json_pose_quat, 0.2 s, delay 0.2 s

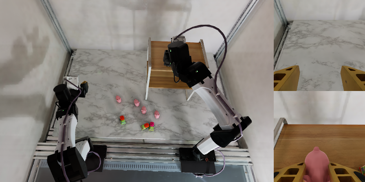R 403 -114 400, 88 1 -47, 1 -100 -1, 21. L 336 369 212, 93 -2 -36, -2 -100 0, 49. Camera -127 47 978, 48 0 -88, 3 -100 2
{"right": {"position": [0.403, -0.114, 0.400], "rotation": [0.005, -0.857, -0.003, -0.516], "gripper": 0.021}, "left": {"position": [0.336, 0.369, 0.212], "rotation": [0.008, 0.824, -0.009, 0.566], "gripper": 0.049}}

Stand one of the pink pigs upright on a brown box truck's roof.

{"right": {"position": [0.404, -0.115, 0.391], "rotation": [0.009, -0.853, 0.004, -0.521], "gripper": 0.019}, "left": {"position": [0.336, 0.368, 0.212], "rotation": [0.009, 0.825, -0.009, 0.566], "gripper": 0.050}}
